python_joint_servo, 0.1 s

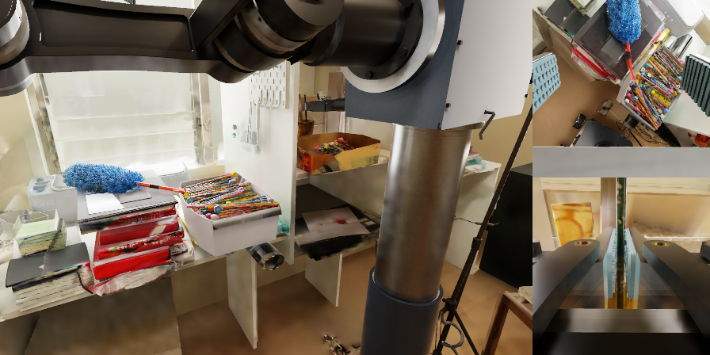R joints -20 53 -101 -13 77 96, 671 -281 382, 97 -21 -12, -21 -98 2, 6. L joints -72 0 -106 76 -127 121, 297 493 616, 55 -2 -84, 50 -79 34, 84. Camera -302 599 517, 78 -54 -33, -57 -82 0
right.servo_j([-0.343, 0.923, -1.768, -0.222, 1.349, 1.670])
right.gripper.move(0.006)
left.servo_j([-1.263, 0.006, -1.854, 1.321, -2.213, 2.109])
left.gripper.move(0.084)

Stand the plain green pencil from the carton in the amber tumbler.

right.servo_j([-0.376, 0.933, -1.752, -0.254, 1.346, 1.684])
right.gripper.move(0.002)
